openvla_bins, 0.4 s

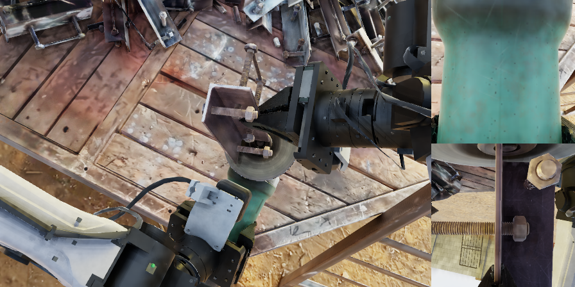R 41 -26 473, -80 -2 61, -20 95 -24, 3. L 23 107 584, 49 -32 81, 84 41 -35, 60. Camera 701, 10 -38 -92

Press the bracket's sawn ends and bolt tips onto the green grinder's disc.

130 130 135 129 128 128 0 128 128 128 128 128 128 53
